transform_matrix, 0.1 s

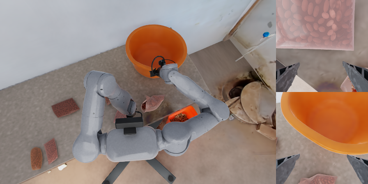R 445 -192 297, 52 10 -85, 15 -99 -2, 82. L 212 -6 58, -3 -10 -99, 93 -36 0, 79. Camera -36 -33 1209, 35 -1 -94, -7 -100 -1
right matrix: 0.841 0.154 0.518 0.445 0.121 -0.988 0.097 -0.192 0.527 -0.019 -0.850 0.297; gripper: 0.082
left matrix: 0.354 0.935 -0.034 0.212 0.929 -0.356 -0.103 -0.006 -0.108 0.004 -0.994 0.058; gripper: 0.079

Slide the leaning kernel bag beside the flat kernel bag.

left matrix: 0.400 0.916 -0.039 0.207 0.911 -0.402 -0.090 -0.002 -0.098 0.001 -0.995 0.034
